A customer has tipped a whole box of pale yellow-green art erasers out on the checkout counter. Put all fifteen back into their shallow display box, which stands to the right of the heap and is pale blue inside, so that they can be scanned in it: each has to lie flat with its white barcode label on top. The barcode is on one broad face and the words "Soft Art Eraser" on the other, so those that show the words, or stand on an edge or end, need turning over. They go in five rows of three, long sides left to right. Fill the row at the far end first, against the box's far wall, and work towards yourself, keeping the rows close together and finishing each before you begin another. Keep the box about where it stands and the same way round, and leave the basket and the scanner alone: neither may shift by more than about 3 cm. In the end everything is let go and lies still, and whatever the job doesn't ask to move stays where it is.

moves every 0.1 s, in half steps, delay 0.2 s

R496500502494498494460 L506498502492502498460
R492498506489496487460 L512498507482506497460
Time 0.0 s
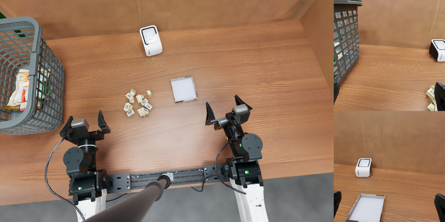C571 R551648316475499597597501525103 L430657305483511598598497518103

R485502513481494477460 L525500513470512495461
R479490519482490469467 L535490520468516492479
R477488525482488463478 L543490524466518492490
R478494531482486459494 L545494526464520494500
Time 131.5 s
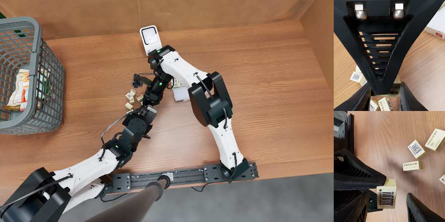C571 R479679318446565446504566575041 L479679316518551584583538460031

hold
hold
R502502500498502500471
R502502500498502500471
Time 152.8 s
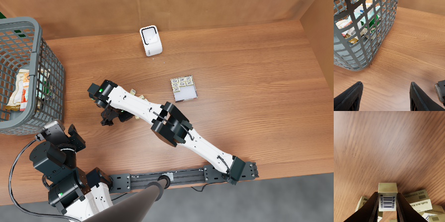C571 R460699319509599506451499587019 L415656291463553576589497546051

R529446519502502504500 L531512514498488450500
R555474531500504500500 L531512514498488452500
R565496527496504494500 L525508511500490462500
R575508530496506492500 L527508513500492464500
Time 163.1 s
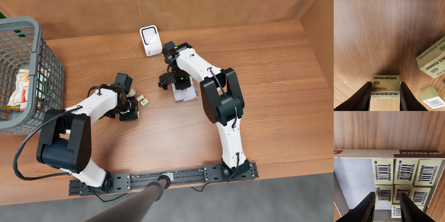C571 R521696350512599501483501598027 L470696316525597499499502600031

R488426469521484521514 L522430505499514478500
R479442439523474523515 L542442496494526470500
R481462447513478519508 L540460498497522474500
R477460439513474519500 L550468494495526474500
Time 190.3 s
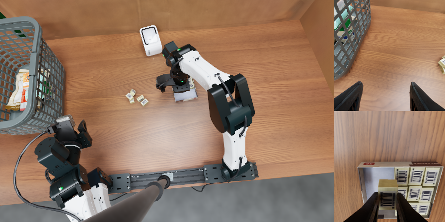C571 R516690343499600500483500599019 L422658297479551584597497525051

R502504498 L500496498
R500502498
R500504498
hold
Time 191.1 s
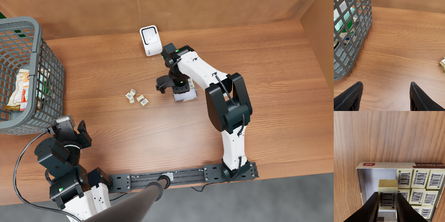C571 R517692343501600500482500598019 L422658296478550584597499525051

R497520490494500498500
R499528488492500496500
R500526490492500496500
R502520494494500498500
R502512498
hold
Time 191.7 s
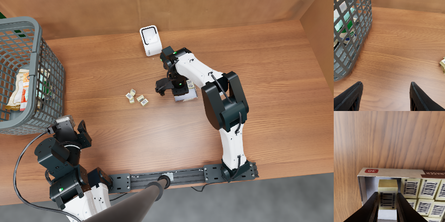C571 R516696341504600496482505598019 L422658296478550584597499525051

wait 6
R500500504502502500500
R498500510504502502500
R493500514506500504500
R489500517508500504500
R491500516508500504500
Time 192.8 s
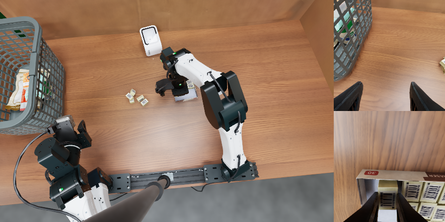C571 R516697342503600497482504598019 L422658296478550584597499525051

R495500512
R498500506
hold
hold
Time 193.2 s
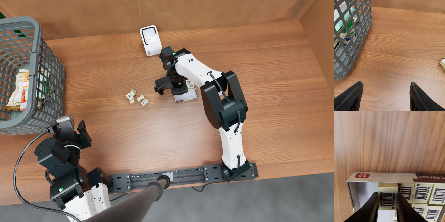C571 R515697344502600499481501598019 L422658296478550584597499525051

R500500502502500500514
R500500502500500500508
hold
hold
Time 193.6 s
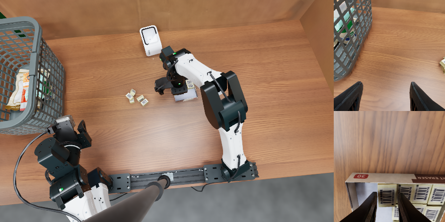C571 R515697344501600500481500598030 L422658296478550584597499525051

hold
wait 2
R494462510506500502500
R489424519514500507500
R481410519518496505500
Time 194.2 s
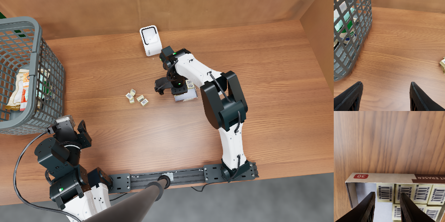C571 R515697344502600499481501598028 L422658296478550584597499525051

R475402515520492503500
R450430504520482499500
R428466496518474497500
R418494488514470493500
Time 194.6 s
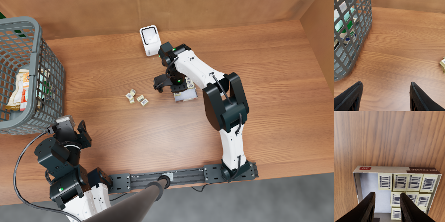C571 R512689344502600503478497598028 L422658296478550584597499525051

R442498495510478495500
R444504493508480494500
R437502487510476493500
R421498482512472493500
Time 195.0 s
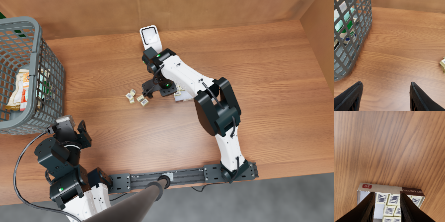C571 R502689341505600507464495593028 L422658296478550584597499525051

R431496483510476495500
R435498483510478495500
R435500485510478495500
R431500487512478495500
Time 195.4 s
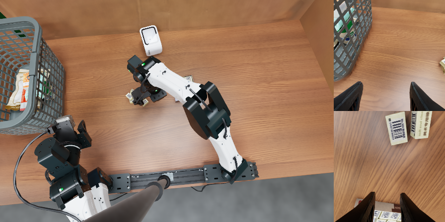C571 R490689337506599513451492587028 L422658296478550584597499525051

R433500483510478495500
R458498490508486496500
R468498500510490497500
R468500504510490499500
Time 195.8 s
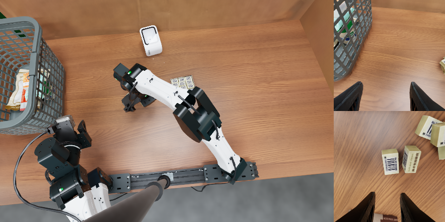C571 R480691333507598518441490580028 L422658296478550584597499525051

R466502502512490499500
R466502498510490499500
R468500500510490500500
R472500505510492500500
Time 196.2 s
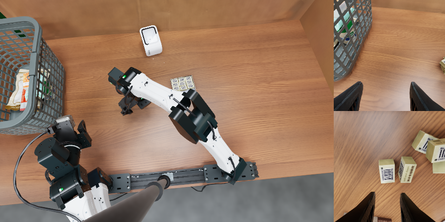C571 R477691333508597521438488577028 L422658296478550584597499525051

R476498505508494500500
R484500501508494500500
R492500498506496498500
R498502496504496498500
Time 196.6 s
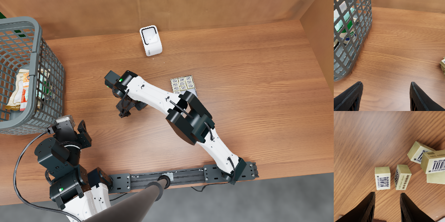C571 R474692333508597524435486575028 L422658296478550584597499525051

R502502492
R502502494
R500496496
R498496496
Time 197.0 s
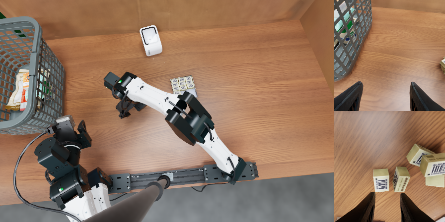C571 R474693333508596525435486574028 L422658296478550584597499525051

R498496496
R496492498
R498492498
R498490500
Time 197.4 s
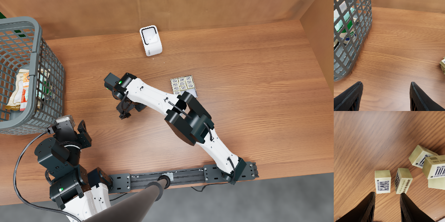C571 R474694332509596525434486574028 L422658296478550584597499525051

R500490502
R498488502
R498490502
R498490502
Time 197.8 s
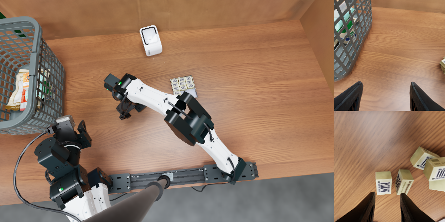C571 R474694332509596526434487574028 L422658296478550584597499525051

R498490502
R498492502
R498496500
R500498500
hold
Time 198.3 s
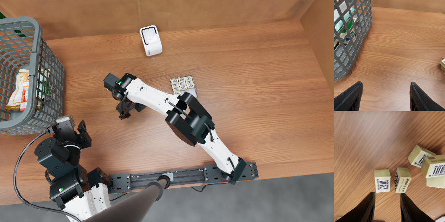C571 R474693332508596526434486574028 L422658296478550584597499525051

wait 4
R500512500500500498500
R502522498498500496500
R504528498498500494500
R504534496496500494500
R504538496496500494500
R506544494494502492500
R510550493493502490500
R510554493493502488500
R510554493493500488500
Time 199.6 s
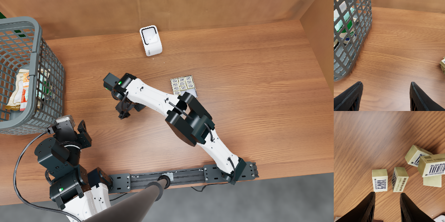C571 R474692333507596527434484573028 L422658296478550584597499525051

R510552493493500490500
R508544492492500492500
R508542492492502492500
R508542492492502492500
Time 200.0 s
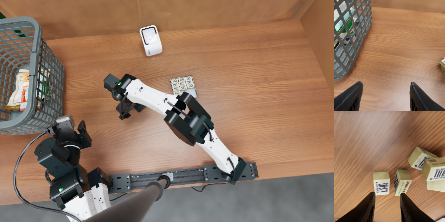C571 R474694332509596527434486573028 L422658296478550584597499525051

R508542492494502492500
R506536494494500492500
R504520496
R500508500
R496498502
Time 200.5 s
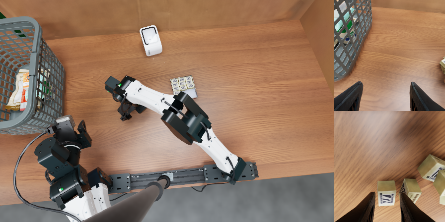C571 R475700331512596524433490574028 L422658296478550584597499525051

R496494504
R496494504
R496494502
hold
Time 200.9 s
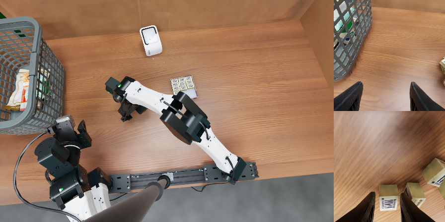C571 R475700331512596524433490574028 L422658296478550584597499525051

hold
hold
hold
R500500502500502502485
R500500502500502502485
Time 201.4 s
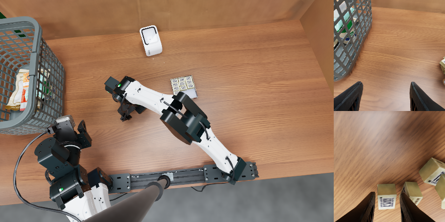C571 R475699331512596524433490574028 L422658296478550584597499525051

R502500500500502500492
R502500500500500500493
R500500502500500500494
R502500500500500500494
R492470502504500504504
R482442501506498508500
R472416505509498514500
R470422506511496517500
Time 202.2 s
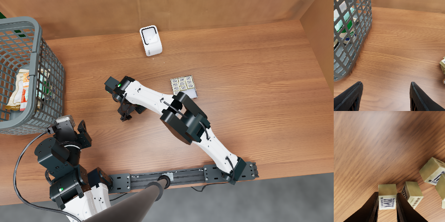C571 R475698331513596523433491574019 L422658296478550584597499525051

R492416510507502512490
R511410513504508508490
R539430518502516506504
R557452523502520506500
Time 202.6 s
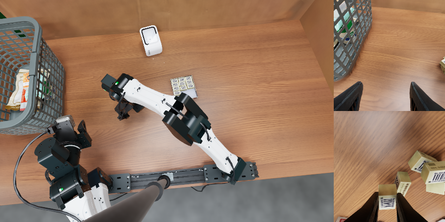C571 R474692331512596524433490574019 L422658296478550584597499525051

R571472524500522504500
R587484520496526500500
R587486518496526502500
R589482522498528504500
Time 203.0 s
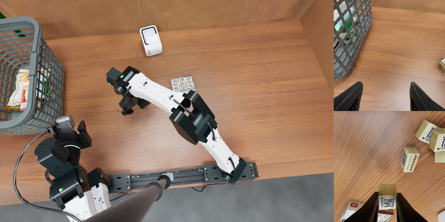C571 R483689334516596522441492580019 L422658296478550584597499525051

R563476519500522506500
R563476517500522506500
R569478513500524504500
R585480516498528504500
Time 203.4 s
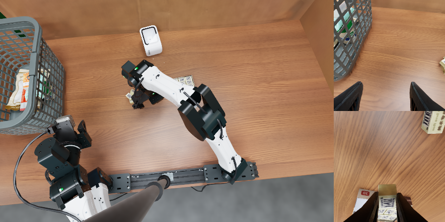C571 R495689337520596518451494587019 L422658296478550584597499525051

R565480515500524506500
R565478515500524506500
R563480513500524506500
R565480513500526506500
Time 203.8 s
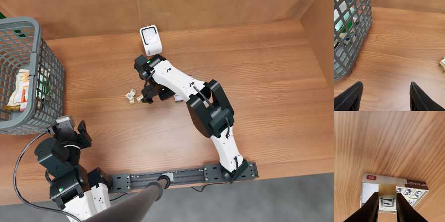C571 R507688340523596514462496592019 L422658296478550584597499525051

R561480513500524506500
R540480504500516506500
R530490497498512504500
R524498493496512504500
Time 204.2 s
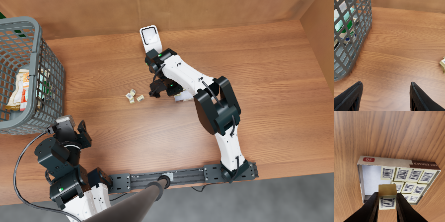C571 R516688344525596511473496596019 L422658296478550584597499525051

R526502491494512504500
R526504491494512502500
R527508489492512502500
R525512489492510502500
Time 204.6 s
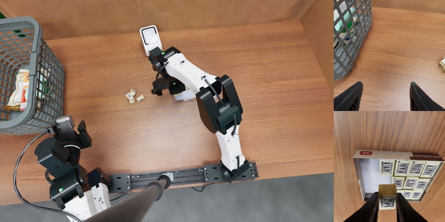C571 R518688344525596509477496597019 L422658296478550584597499525051

R523514489492510502500
R516516491492508502500
R510518493494506502500
R510518493494506502500
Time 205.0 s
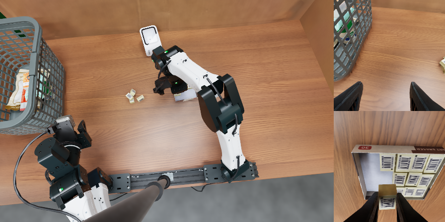C571 R520688344525596508480497598019 L422658296478550584597499525051

R510518491494506502500
R510518491492504502500
R513518489492504502500
R513518489492504502500
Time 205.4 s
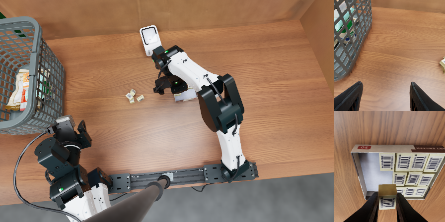C571 R520688344525596508481497598019 L422658296478550584597499525051

R513516489492504500500
R508512492
R504508494
R502506496
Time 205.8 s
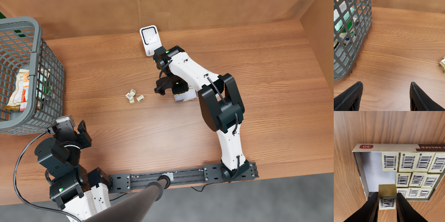C571 R521690344525597505482499598019 L422658296478550584597499525051

hold
hold
hold
hold
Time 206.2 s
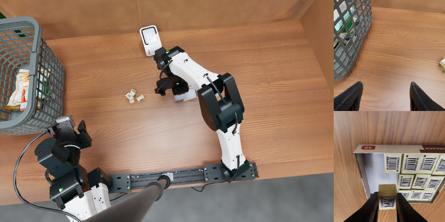C571 R521691343525597504483500598019 L422658296478550584597499525051

R502512500
R504522500498502498500
R504524502
R504524502496502498500
R502518500496502498500
R500512502
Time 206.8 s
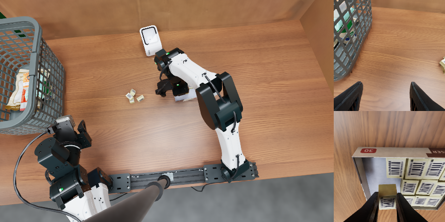C571 R522694342527596502484503599019 L422658296478550584597499525052

R498504504
R496496506
R496494506
R496494506
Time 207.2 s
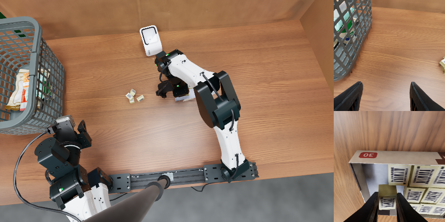C571 R523697342528596500484505599019 L422658296478550584597499525052

R496494506
R496494506
R496494506
R496494506
R493496512504500502500
R491496518508500504500
R489498519510500504500
R489498519508500504500
R495498512
R496498508
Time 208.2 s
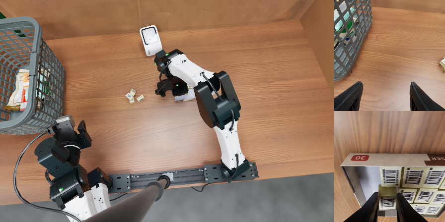C571 R521697344526597503484501599019 L422658296478550584597499525052

R498498508
R498498508
R498498506
R498498506
R498498506
R498498504
hold
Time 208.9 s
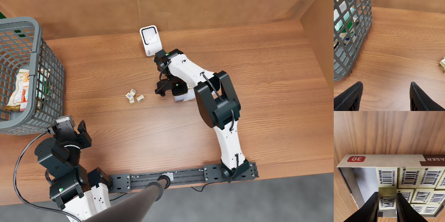C571 R521697345525597503484500599019 L422658296478550584597499525052

hold
hold
R500500502502500500514
R500500502502500500508
hold
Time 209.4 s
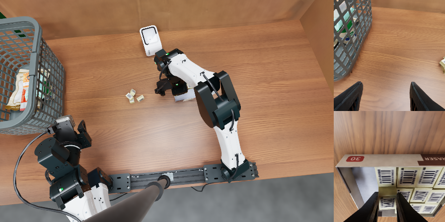C571 R521696345525597504484500599023 L422658296478550584597499525052

hold
hold
hold
hold
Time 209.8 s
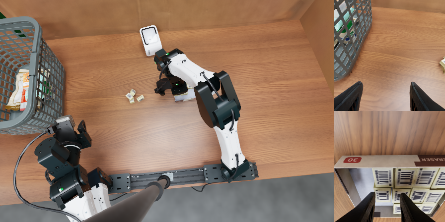C571 R520696345524597505484499599028 L422658296478550584597499525052

R496462506504500502500
R491426514512500507500
R484422501514506509500
R481426483513510511500
R457442482519520519500
R435460483525528525500
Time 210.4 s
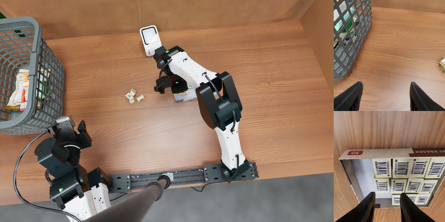C571 R520690346523597507487496599027 L422658296478550584597499525052

R411480476523530529500
R403486471520530531500
R427486472513524525500
R429482474511526527500
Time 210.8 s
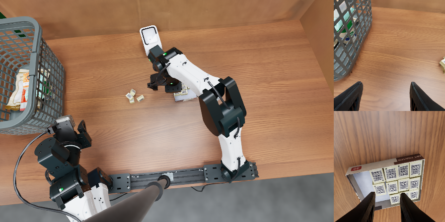C571 R509687346513597518501481598027 L422658296478550584597499525052

R423478476512528531500
R431478477511522527500
R425476472509522528500
R419474476510524533500
